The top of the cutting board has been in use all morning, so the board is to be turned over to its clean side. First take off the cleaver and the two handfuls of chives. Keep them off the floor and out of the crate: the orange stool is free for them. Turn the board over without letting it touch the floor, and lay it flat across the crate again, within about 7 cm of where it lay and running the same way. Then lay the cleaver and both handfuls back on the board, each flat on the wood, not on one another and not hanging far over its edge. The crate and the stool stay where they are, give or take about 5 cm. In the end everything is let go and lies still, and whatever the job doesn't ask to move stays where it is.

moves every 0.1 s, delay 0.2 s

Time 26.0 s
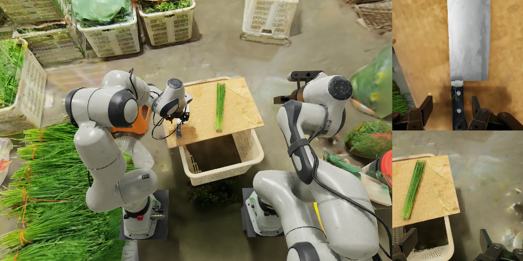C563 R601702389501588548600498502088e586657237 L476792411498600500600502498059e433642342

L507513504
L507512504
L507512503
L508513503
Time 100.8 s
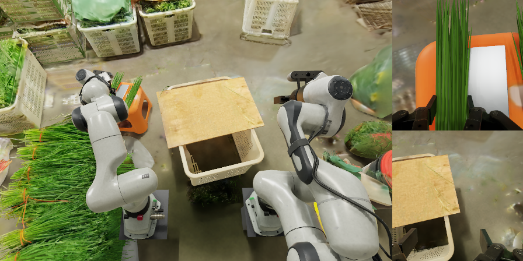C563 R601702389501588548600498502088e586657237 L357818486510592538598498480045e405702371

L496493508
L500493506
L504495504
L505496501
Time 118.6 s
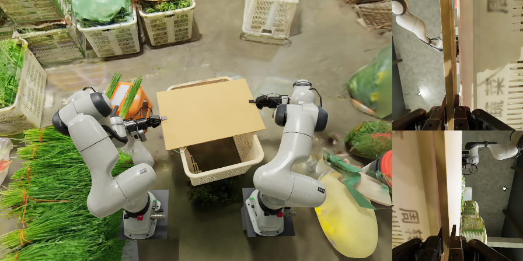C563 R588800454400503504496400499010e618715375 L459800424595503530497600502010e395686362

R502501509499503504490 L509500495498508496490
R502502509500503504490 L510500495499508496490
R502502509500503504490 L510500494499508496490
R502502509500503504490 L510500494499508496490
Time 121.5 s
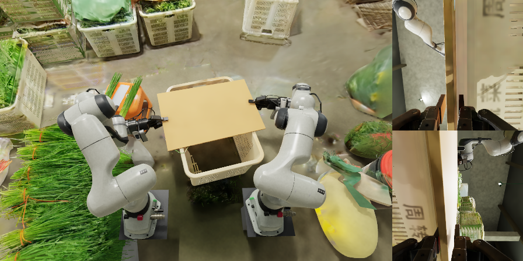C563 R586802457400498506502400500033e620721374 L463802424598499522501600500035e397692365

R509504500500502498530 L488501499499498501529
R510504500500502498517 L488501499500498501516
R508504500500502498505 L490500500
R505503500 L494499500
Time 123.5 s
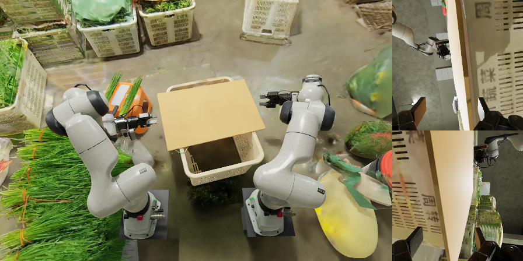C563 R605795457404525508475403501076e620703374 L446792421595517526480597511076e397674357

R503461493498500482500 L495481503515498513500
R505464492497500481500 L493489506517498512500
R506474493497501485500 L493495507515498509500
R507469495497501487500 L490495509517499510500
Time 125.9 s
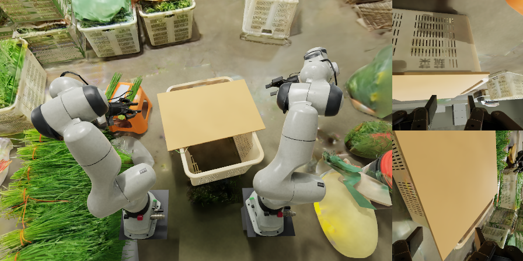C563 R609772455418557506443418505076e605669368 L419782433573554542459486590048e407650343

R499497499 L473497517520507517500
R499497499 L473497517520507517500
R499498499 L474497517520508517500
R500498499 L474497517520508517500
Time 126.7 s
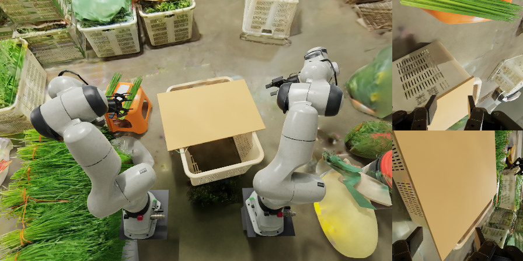C563 R609771455418557505443418505076e605669368 L406783439562562549492443582048e407650342

L474497517518508518500
L474498517518509519500
L475498517518509519500
L475499517517509519500
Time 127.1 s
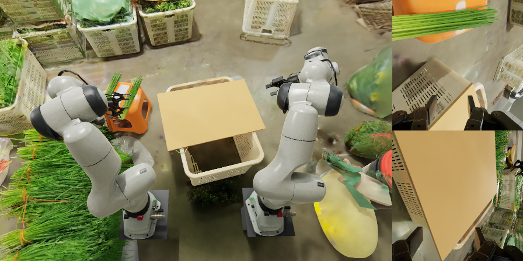C563 R609771455418557505443418505076e605669368 L400783441556564552513431571048e407650342

L475500517517509519500
L476501517516509519500
L476502518516510519500
L476504518516510519500
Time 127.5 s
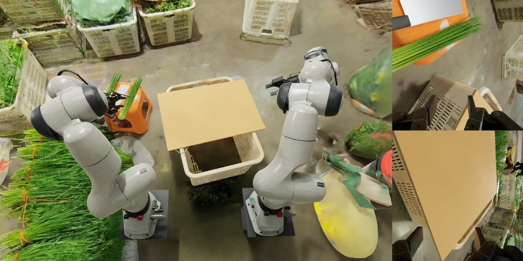C563 R609771455418557505443418505076e605669368 L394783444549567556536426557048e407650342

L476505519515510520500
L475508520515510520500
L475510520514510520500
L476511520514510520500
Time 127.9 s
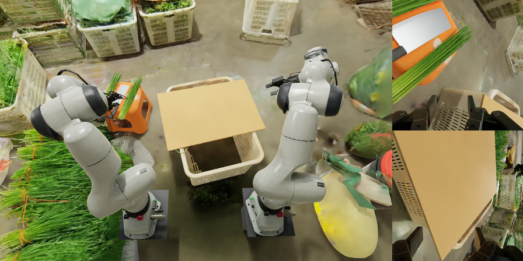C563 R609771455418557505443418504076e605669368 L388783446543568560558429540048e407650343

L476513520514510520500
L476514519513510520500
L476514519513510521500
L476515519512510521500
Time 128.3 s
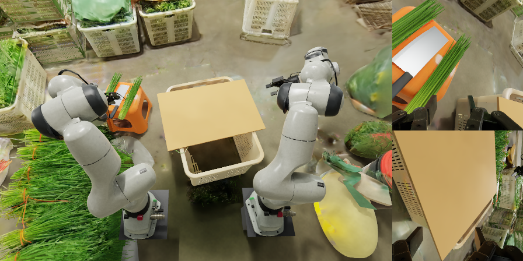C563 R609771455418557505443418505076e606669368 L383785449536569563576439523048e406652344

L476516518512511521500
L477518518512511521500
L478520517512510521500
L479522516511510522500
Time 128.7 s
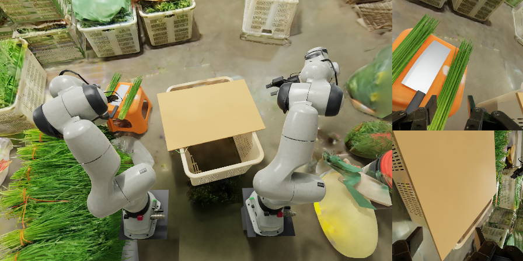C563 R609771455418557506443418505076e605669368 L378788452530569566590456505048e404655347

L481523515510510522500
L483525515510511522500
L484525514509511521500
L487521513507507515500
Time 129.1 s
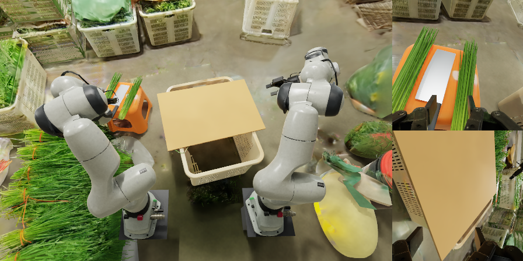C563 R609771455418557506443418504076e605669368 L374793453524568570597478489048e402659349

L489520511505504511500
L490518510503502508500
L491517509503501506500
L492516509503501506500
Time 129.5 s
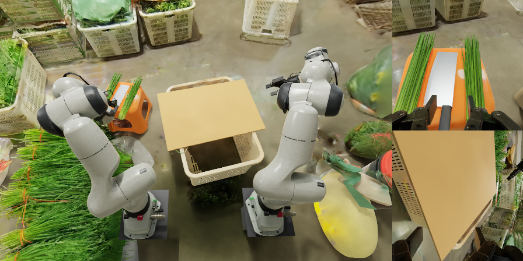C563 R609771455418557505444418504076e605669368 L372798455521567571597491479048e401662352

L492517508503501505500
L493517508502501505500
L492517508502500505500
L492513508502499504500
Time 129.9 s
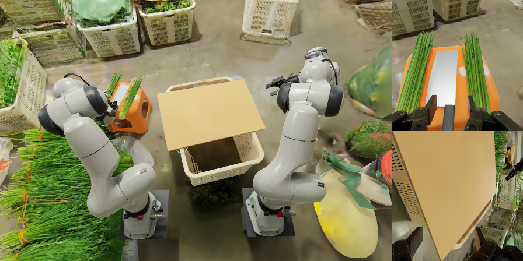C563 R609771455418557505444418504076e605669368 L372801455521567572597496476048e400664353

L492511508502499503500
L493508507
L493507507
L493507507
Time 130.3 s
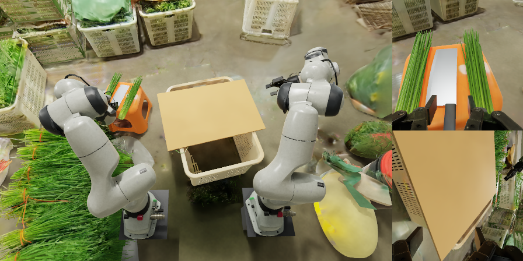C563 R609771455418557505444418504076e605669368 L372802455520567572597499474048e399666354

L493507507
L494507506
L497506504
L499503503
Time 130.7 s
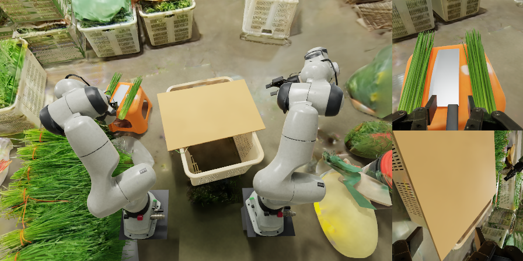C563 R609771455418557505444418504076e605669368 L371803456519566573597500475048e399666354

hold
L500498500
L500497499
L500497498
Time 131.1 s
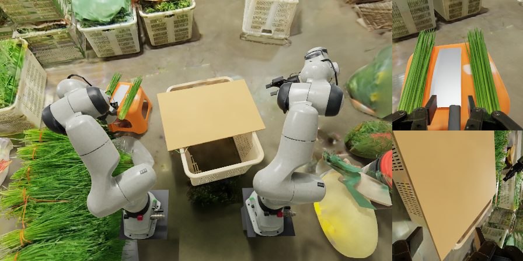C563 R609771455418557505444418504076e605669368 L370805457518566573597500476048e399668356

L500498498
L501497499
L501497499
L501497499
L501497499
L501498499
L501509500
L501518502
L501523502
L501529503
L499530504500501500500
L498528505
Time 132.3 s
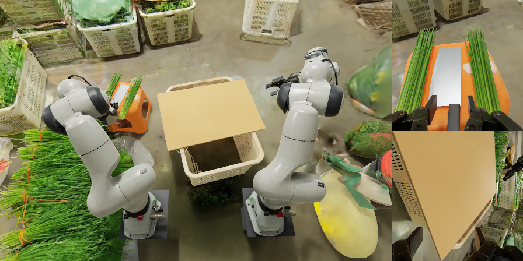C563 R609771455418557506444418504076e605669368 L371807456518566573597500476048e399670356

L497525506
L497520506
L497518506
L498517505e504515511
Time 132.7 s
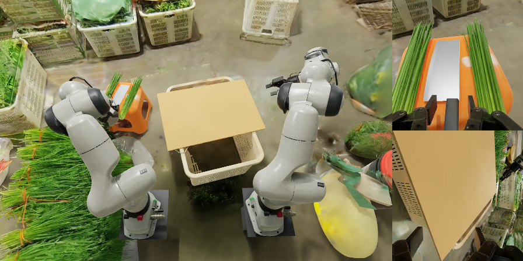C563 R609771455418557506444418504076e606669368 L371813457519566573597500475048e398674358

L498517505e505515511
L499518504
L500516504
L500513504
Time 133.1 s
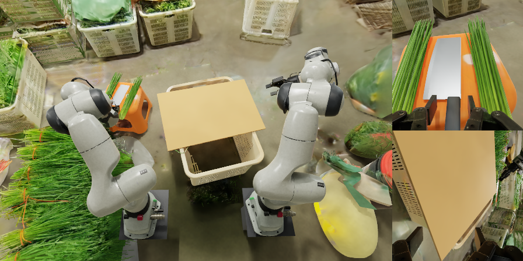C563 R609771455418557506444418504076e606669368 L370815457519566573597500475048e398676359

L499510504
L498509503
L498508503
L499506502
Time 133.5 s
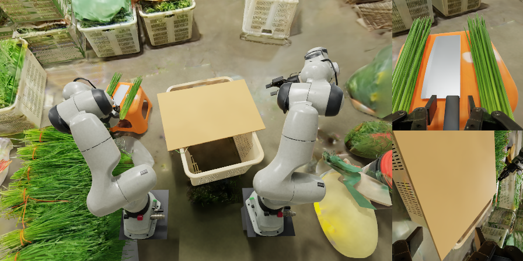C563 R609771455418557506444418504076e606669368 L370817457519566573597500475048e399677360

L500504501
hold
hold
L500498500
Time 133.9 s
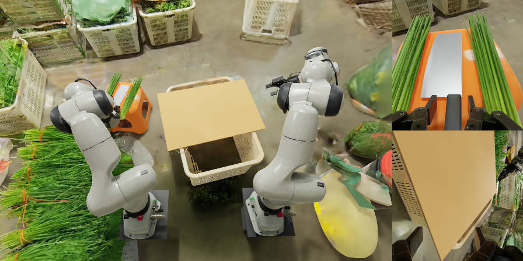C563 R609771455418557506444418504076e606669368 L370819458519566573597500475048e399679361

L500498499
L500498499
L500498499
L501498499
L501498499
L501498499
L501498499
L501499499
L501500500
L501500500500501500460
L501500500500501500460
L501500500500501500460
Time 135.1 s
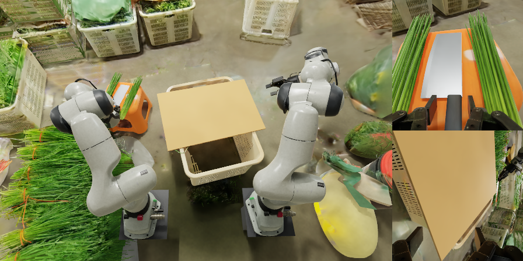C563 R609771455418557506444418504076e606669368 L370819458519566573597500475045e399679361

L501500500500500500471
L501500500500500500471
L501500500500500500471
hold
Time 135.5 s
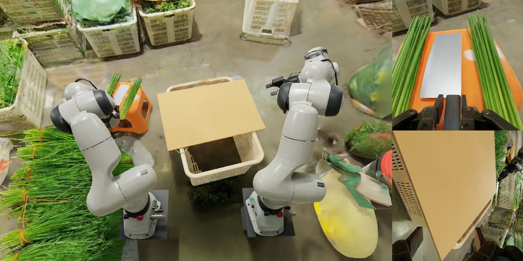C563 R609771455418557506444418504076e606669368 L370819458519566573597500475029e399679361

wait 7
L501498500499500500490
L500497500
L500493500496500500490
L500489500494500501490
L500484500490500502490
L500479501488500502490
L500474501486500502490
L500471502485500503490
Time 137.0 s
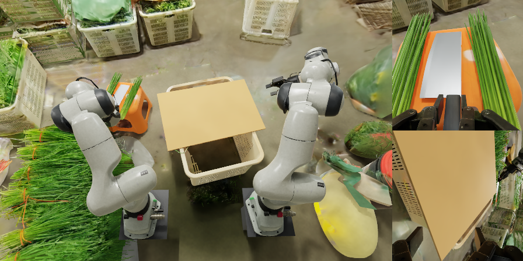C563 R609771455418557506444418504076e606669368 L370817459517571569597501475029e402677362

L500470501484500503490
L500470501483500504490
L500471502483499504490
L499471502483499504490
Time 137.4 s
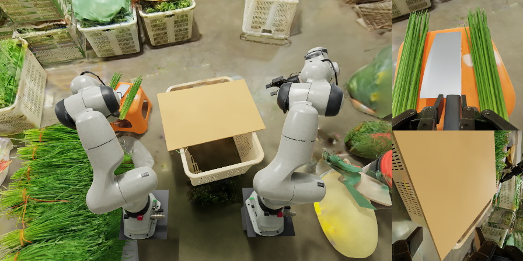C563 R609771455418557506444418504076e606669368 L371809461516580557597500474029e409672362

L499472503483499505490
L499473504483499504490
L499474505483499504490
L498475507483499504490
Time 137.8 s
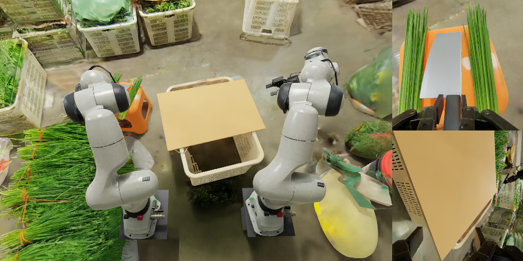C563 R609771455418557506444418504076e606669368 L372802463512589543597500474029e418668364

L496476510484499505490
L495477513484499505490
L494478515483499506490
L492481518483499506490
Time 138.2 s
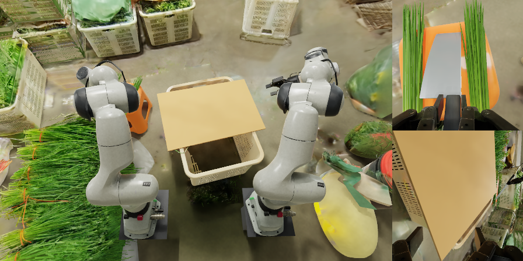C563 R609771455418557506444418504076e606669368 L375794464510595529596498474029e426667365

L490484519484499507490
L488488519485499507490
L487489517487500507490
L487488514489500507490
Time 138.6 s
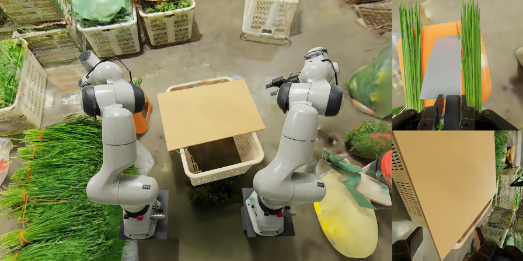C563 R609771455418557506444418504076e606669368 L377787468508599515597496474029e430669366

L486486511491499507490
L486483508493499506490
L486482505495499506490
L486482503496499506490
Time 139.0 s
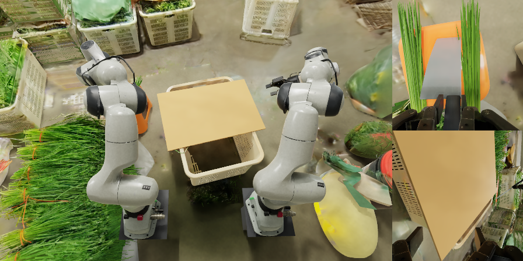C563 R609771455418557506444418504076e606669368 L378783471506600507596496474029e430673368

L486485501497499505490
L486488499497498505490
L487491498497498505490
L487493498497498505490
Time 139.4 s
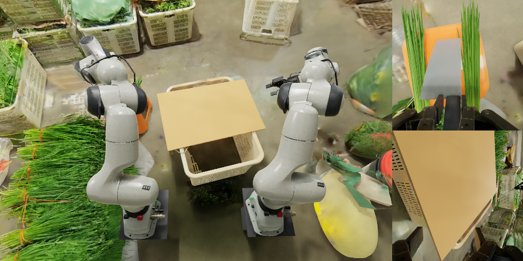C563 R609771455418557506444418504076e606669368 L377779473505600506596496473029e430673369

L488494498497498505490
L488494498497498505490
L488494498497499504490
L488495498497499504490
L490495499498499504490
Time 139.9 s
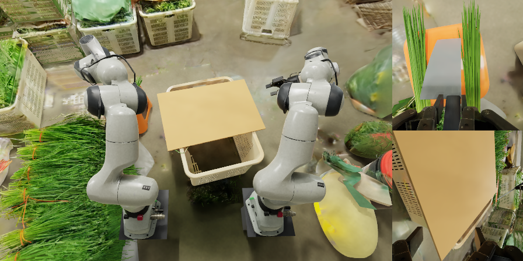C563 R609771455418557506444418504076e606669368 L377778472504600506596497474029e430673368

L492498500499499503490
L496500501
L499502500
L500503500
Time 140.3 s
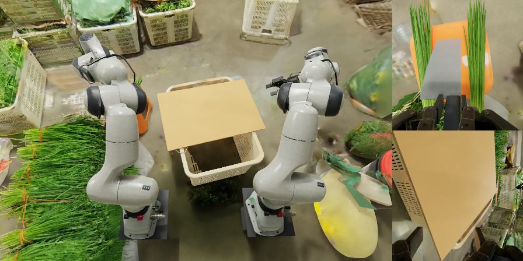C563 R609771455418557506444418504076e606669368 L374776472501600504597500475029e430673368

L500503501
L500503501
L500502501
hold
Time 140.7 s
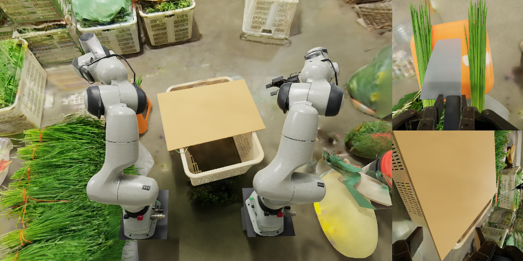C563 R609771455418557506444418504076e606669368 L374777472501600504597500475029e430673369

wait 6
L499495500
L499490500
L500483500
L501477499
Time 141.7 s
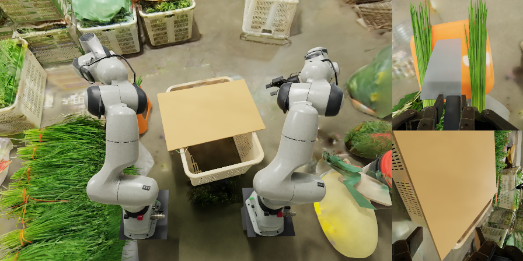C563 R609771455418557506444418504076e606669368 L374777472501600504597501474029e430673369

L506470497
L509464496
L518460493
L525459492
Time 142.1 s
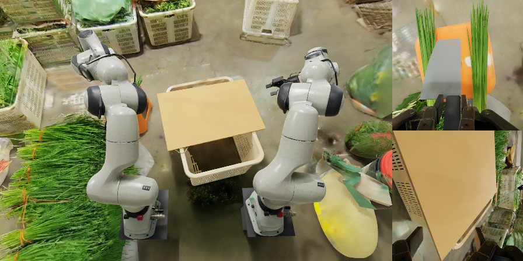C563 R609771455418557506444418504076e606669368 L373771474499600505597502474029e431671368

L534463489499499498490
L541469486499498498490
L546477483499497498490
L549483481499496498490
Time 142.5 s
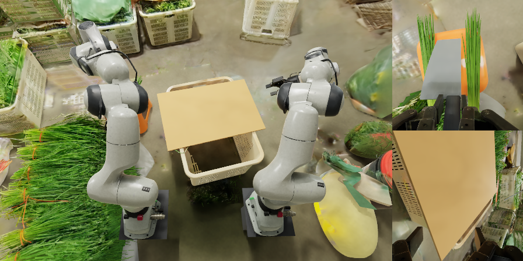C563 R609771455418557506444418504076e606669368 L380760474499600505597502475029e435666365

L550488480499496497490e517466474
L549490480500495498490e516467474
L548492481501495498490
L550494482502495497490
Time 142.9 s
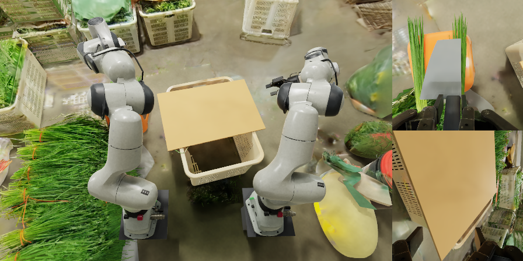C563 R609771455418557506444418504076e606669368 L393756472498600503598502480029e441661361

L552496482502495497490
L552497483502495498490
L551498483501495498490
L550497483501496498490
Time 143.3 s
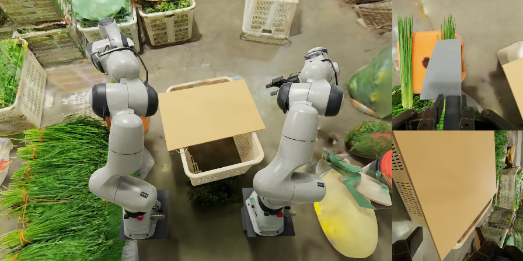C563 R609771455418557506444418504076e606669368 L406755470499600504599502486029e446656356

L549497483501496498490
L548497483502495499490
L547497483502495499490
L548497482502495499490
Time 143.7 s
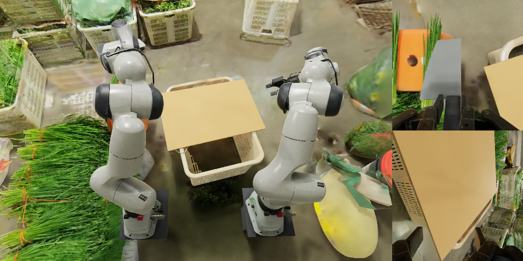C563 R609771455418557506444418504076e606669368 L421755467499600505600501492029e451652352

L548497482501495499490
L547497482501495499490
L546497483501496499490e503483479
L546497484502496499490e502484479
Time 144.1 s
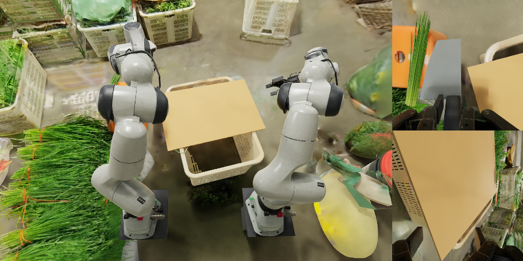C563 R609771455418557506444418504076e606669368 L435755465498600505600502498029e455650348

L547496484502496498490
L549496484502496497490
L550496483502496498490
L550496484502496498490
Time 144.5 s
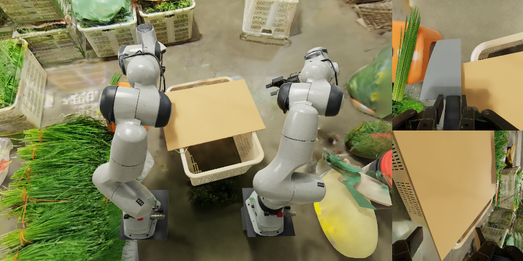C563 R609771455418557506444418504076e606669368 L447755463497600506600502504029e458648345

L550497484501496498490
L550497484501496498490
L549497484501496498490
L548497484501496499490
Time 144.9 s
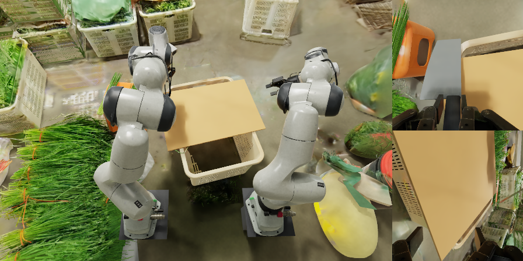C563 R609771455418557506444418504076e606669368 L461755460497600507599502510029e462647342

L548497485502496499490
L548497485502496499490
L548497486502496498490
L547498486501496498490
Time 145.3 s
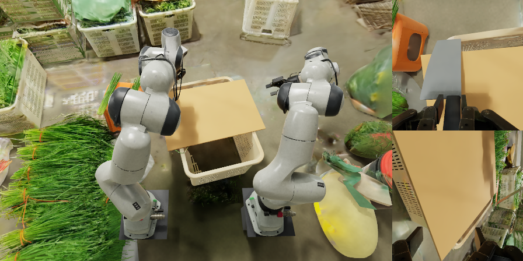C563 R609771455418557506444418504076e606669368 L475755458497600508599502516029e465647340

L547498486501496498490
L547497488501496499490
L547497490501496499490
L548497491501496500490e506501497
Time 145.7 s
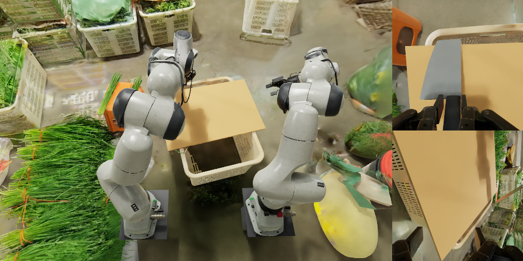C563 R609771455418557506444418504076e606669368 L488756454497600508598501521029e469647338

L547499492501496500490
L547500493501496500490
L546501494500496500490
L546501494500496501490
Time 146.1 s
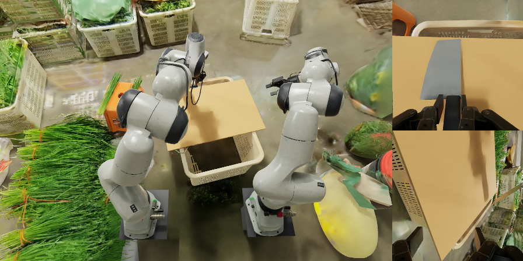C563 R609771455418557506444418504076e606669368 L502755451498600509596500527029e472648337

L546501494
L544501494
L532501496500500501490
L527500497
